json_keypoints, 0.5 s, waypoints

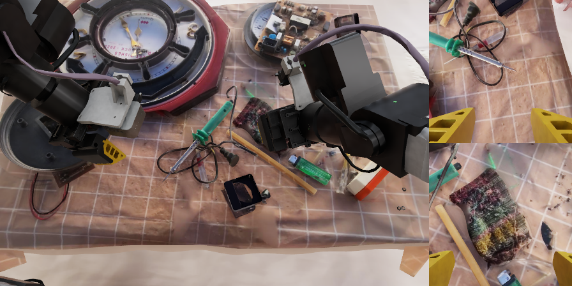R 324 -113 94, 50 19 -84, 37 -93 1, 78. L 255 162 136, -9 -52 -85, -98 18 0, 44. Camera 54 3 556, 43 4 -90, 5 -100 -2
{"right": {"points": [264.2, -135.3, 195.1, 306.4, -66.8, 93.4, 342.5, -158.4, 94.3]}, "left": {"points": [266.7, 224.2, 237.7, 223.9, 167.8, 135.6, 287.1, 156.4, 135.6]}}

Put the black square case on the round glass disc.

{"right": {"points": [185.5, -66.0, 188.8, 211.2, -1.9, 78.8, 248.0, -94.2, 78.5]}, "left": {"points": [266.6, 224.2, 237.7, 224.2, 167.7, 135.6, 286.7, 156.4, 135.7]}}
